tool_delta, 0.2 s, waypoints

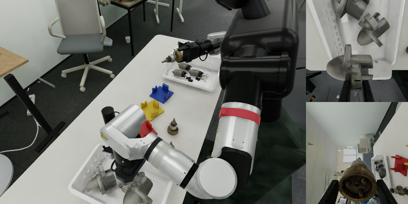R 146 594 902, -87 1 -49, 1 100 0, 62. L -70 664 274, 4 99 -13, 51 9 86, 17. Camera 913, 0 73 68, 100 0 0

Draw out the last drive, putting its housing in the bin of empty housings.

R500500500500500500459 L502506575495503503483
